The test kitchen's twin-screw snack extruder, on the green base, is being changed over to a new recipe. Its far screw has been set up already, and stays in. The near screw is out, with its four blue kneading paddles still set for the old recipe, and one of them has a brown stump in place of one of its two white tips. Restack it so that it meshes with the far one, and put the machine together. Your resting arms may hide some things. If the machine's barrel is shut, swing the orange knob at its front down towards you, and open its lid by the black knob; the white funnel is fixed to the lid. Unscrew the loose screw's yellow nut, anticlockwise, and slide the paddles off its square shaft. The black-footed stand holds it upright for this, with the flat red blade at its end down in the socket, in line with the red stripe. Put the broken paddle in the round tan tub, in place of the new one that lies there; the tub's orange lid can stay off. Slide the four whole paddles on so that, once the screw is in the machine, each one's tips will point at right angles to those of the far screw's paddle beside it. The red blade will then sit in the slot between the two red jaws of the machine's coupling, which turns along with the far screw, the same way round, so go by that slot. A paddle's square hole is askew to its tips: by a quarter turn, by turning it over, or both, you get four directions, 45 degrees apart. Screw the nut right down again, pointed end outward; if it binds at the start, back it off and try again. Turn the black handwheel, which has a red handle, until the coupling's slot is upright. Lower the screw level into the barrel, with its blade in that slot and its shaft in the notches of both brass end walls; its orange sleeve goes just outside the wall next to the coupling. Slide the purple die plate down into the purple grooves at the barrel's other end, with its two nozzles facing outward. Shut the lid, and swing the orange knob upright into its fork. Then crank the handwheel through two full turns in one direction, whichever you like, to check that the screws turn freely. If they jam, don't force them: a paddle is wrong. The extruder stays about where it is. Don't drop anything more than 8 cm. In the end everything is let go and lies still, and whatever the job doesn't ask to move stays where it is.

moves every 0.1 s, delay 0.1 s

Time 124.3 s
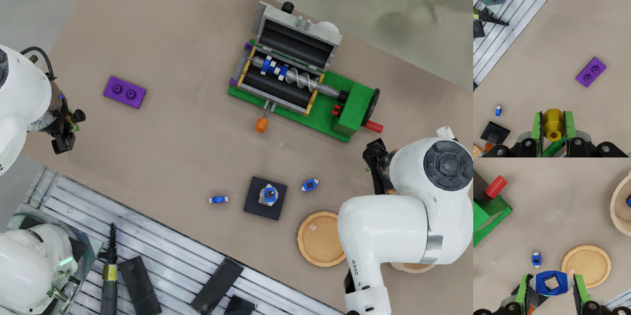C584 R569774271503600505547503412043e567699147 L429749293500600500469500595023e367708194

R469478495512493488490
R471483495511494489490
R478489498508495492490
R478491497508495491490
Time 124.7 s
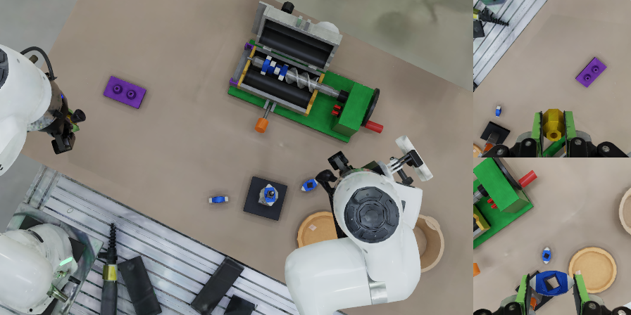C584 R556765269517596521557508418043e564698136 L429749293500600500469500595023e367708194

R473490497509495490490
R472492496508496491490
R473494495507496490490
R474495498508495489490
